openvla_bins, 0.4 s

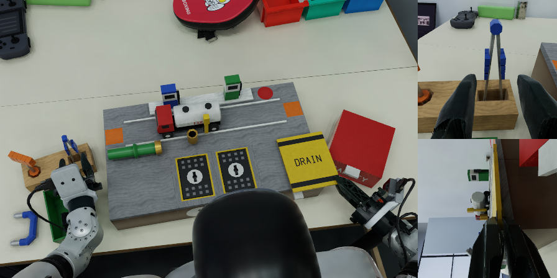R 268 88 814, -64 -66 40, 4 49 87, 5. L -284 45 828, -34 -76 56, 94 -30 16, 35. Camera 849, 0 -47 -88

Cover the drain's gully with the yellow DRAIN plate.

128 128 127 129 128 128 0 128 128 128 128 128 128 113
